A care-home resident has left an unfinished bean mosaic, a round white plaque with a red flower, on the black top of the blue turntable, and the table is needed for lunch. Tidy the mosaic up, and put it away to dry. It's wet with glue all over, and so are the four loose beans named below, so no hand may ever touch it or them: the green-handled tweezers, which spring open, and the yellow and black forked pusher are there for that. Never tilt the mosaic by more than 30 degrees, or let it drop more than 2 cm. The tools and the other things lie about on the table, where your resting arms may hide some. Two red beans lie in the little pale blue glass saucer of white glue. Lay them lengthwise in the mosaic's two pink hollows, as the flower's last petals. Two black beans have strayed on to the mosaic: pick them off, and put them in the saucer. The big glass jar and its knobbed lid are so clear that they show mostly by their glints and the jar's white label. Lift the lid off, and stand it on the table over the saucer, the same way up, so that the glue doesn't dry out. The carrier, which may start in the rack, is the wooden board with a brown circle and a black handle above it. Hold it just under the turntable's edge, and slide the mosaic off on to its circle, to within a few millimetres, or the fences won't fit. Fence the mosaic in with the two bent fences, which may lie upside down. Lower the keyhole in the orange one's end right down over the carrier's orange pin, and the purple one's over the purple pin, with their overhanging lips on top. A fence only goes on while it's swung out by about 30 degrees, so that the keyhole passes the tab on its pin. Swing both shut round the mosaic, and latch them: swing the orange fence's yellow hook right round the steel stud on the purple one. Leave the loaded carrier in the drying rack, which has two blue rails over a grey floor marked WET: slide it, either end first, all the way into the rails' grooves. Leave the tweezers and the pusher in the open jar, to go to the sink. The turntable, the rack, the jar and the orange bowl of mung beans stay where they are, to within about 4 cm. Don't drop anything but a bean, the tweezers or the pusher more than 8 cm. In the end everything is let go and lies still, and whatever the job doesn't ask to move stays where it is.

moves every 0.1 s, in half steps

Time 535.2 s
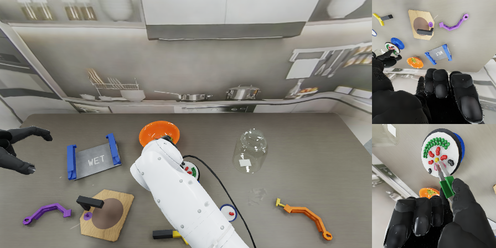C545 R482647343508598483502483401019e533614252 L410600313562578495475526593094e371578208

R504496517483506502500
R503500511496504501500
R501510504
R501508502e512496509
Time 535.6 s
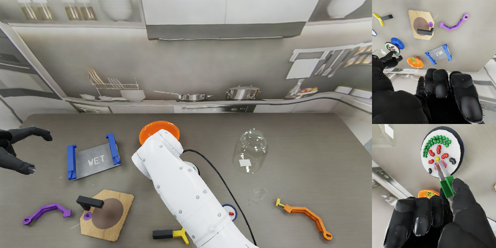C545 R482648345506597478501478402019e531611255 L410600313562578495475526593094e371578208

R502510500e512496509
R505510503
R503508503
R501504502
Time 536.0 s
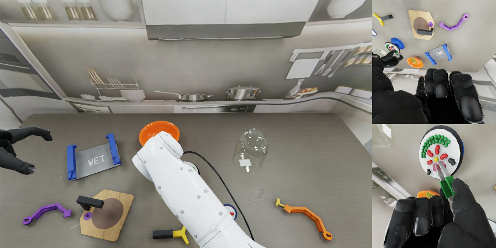C545 R482649345506597478500478402019e532611256 L410600313562578495475526593094e371578208

hold
R502498500498500500509
R501496502500500500509
R501496502
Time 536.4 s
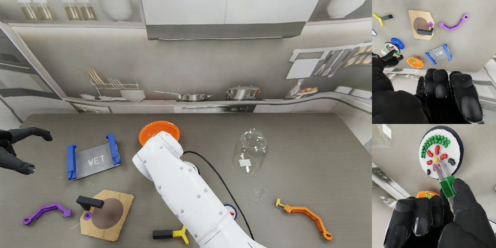C545 R483649345506597478501478402024e532611256 L410600313562578495475526593094e371578208

hold
hold
hold
R502478500
R502460500
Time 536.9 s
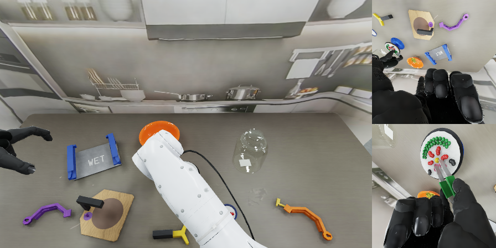C545 R483647345507597478500478402024e532611256 L410600313562578495475526593094e371578208

R494440492511496505500
R484432482521492507500
R484470473519492505500
R485506476512494503500
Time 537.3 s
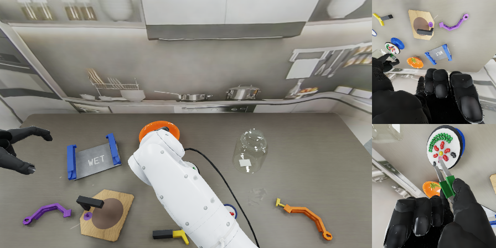C545 R481637343503599490504490401024e535614253 L410600313562578495475526593094e371578208

R491522479508496502500
R492516484508496502500
R494516484506496501500
R493516486506496501500
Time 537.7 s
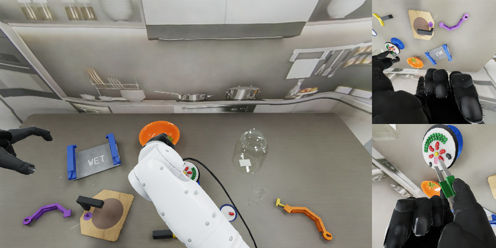C545 R479640340502600496507496400024e537616249 L410600313562578495475526593094e371578208

R493514486506496501500
R493514486506496501500
R496510491
R498506493
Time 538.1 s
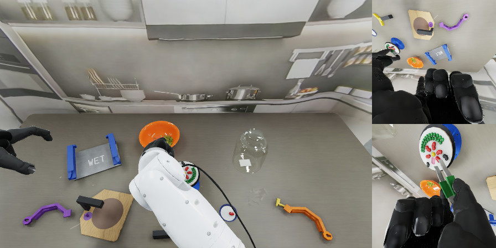C545 R479641339501600499508499400024e539618246 L410600313562578495475526593094e371578208

R499502498
R499502498
R499502498
R499502498
R499502498
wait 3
R502514492503500505500
R504526484504502509500
R506532485501502506500
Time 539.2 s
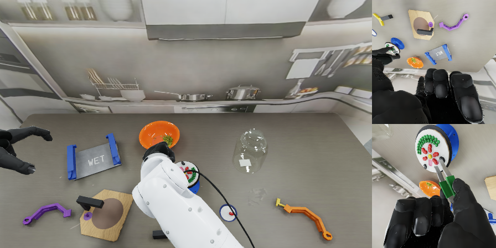C545 R479645337497600501508501400024e541619244 L410600313562578495475526593094e371578208

R502524492
R500518498
R502520499
R502514500
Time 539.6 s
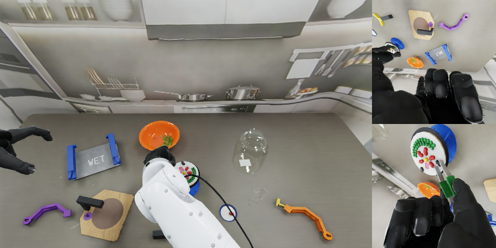C545 R479647336496600501508501400024e541620242 L410600313562578495475526593094e371578208

R502508500
R498508501500500500492
R495512503500500500492
R498510501
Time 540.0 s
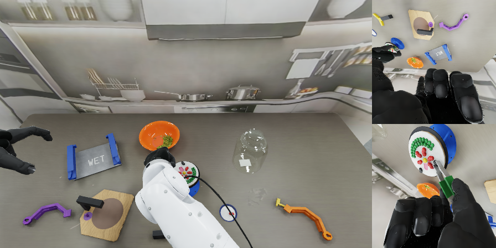C545 R479649337496600501508502400020e541620242 L410600313562578495475526593094e371578208

R498504500
R500490500
R500478500
R498466501
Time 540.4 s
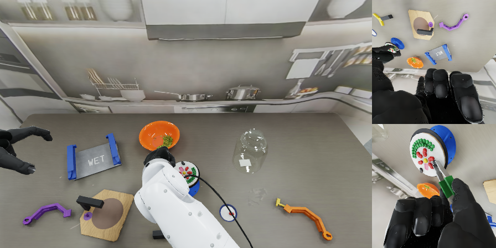C545 R479648336497600500508501400020e541620242 L410600313562578495475526593094e371578208

R497462503
R499474504
R499488506
R501496504
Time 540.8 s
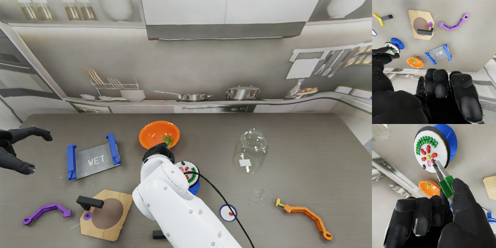C545 R478644337497600501508501400020e542619243 L410600313562578495475526593094e371578208

R501498502
R501498502
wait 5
R522490485500490500500
R546480470500480500500
R554480472500482500500
R557486471500482500500
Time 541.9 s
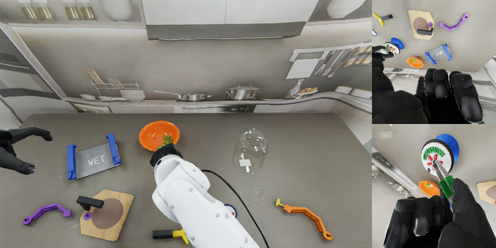C545 R486640332496600500521500402020e551620240 L410600313562578495475526593094e371578208

R560488465502480500500
R557494469500484500500
R555496468500484500500
R560498465500480500500
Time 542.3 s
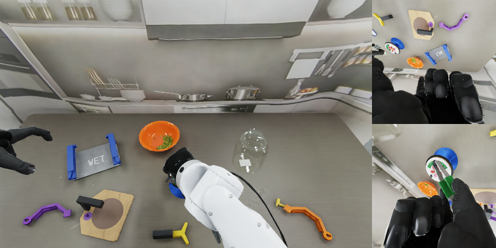C545 R496638325495600499534501406020e564620234 L410600313562578495475526593094e371578208

R557502469500484498500
R557508469500484498500
R559516463500478500500
R557518469498482500500
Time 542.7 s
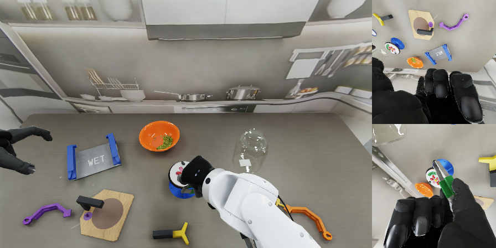C545 R507640319495600498547501412020e577616227 L410600313562578495475526593094e371578208

R553530470499482498500
R551540469500476500500
R546542472499480498500
R543552478497480497500
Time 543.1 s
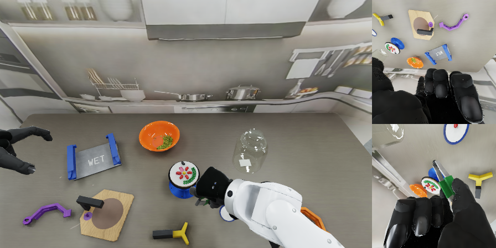C545 R515646314495600498561501420020e587611222 L410600313562578495475526593094e371578208

R534556480498478500500
R537560482497482497500
R520538486497490497500
R514530487498490500500
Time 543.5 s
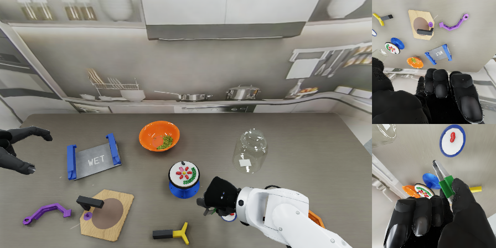C545 R520654311496600497569501428020e592607221 L410600313562578495475526593094e371578208

R512528486498488500500
R517534488497490497500
R512524493498492500500
R510520494
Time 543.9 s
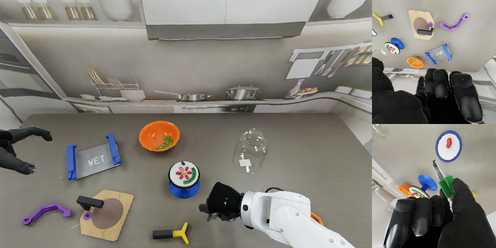C545 R522659310496600496574500432020e594606221 L410600313562578495475526593094e371578208

R508518494500494500500
R506516493500494500500
R510516494499494498500
R508516494
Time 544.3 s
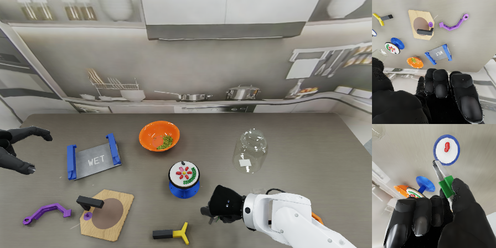C545 R524662309496600496576500435020e594605222 L410600313562578495475526593094e371578208

R505512495500496500500
R503508497
R502504499
hold
